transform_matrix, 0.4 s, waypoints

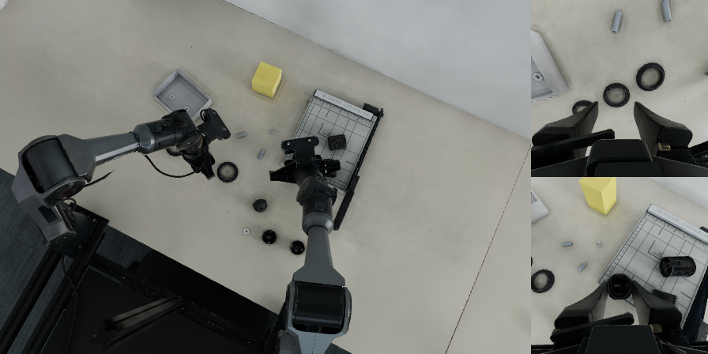R 385 -128 72, 43 28 -86, 57 -82 1, 37. L 292 109 50, 0 0 -100, -54 -84 0, 56. Camera 130 -156 1101, 17 8 -98, 43 -90 0
right matrix: 0.707 0.565 0.425 0.385 0.489 -0.825 0.285 -0.128 0.512 0.007 -0.859 0.072; gripper: 0.037
left matrix: 0.841 -0.541 -0.003 0.292 -0.541 -0.841 0.003 0.109 -0.004 -0.001 -1.000 0.050; gripper: 0.056

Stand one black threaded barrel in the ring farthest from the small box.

right matrix: 0.721 0.562 0.406 0.380 0.480 -0.827 0.292 -0.126 0.499 -0.016 -0.866 0.078; gripper: 0.023
left matrix: 0.851 -0.522 0.053 0.298 -0.522 -0.853 -0.005 0.113 0.048 -0.024 -0.999 0.057
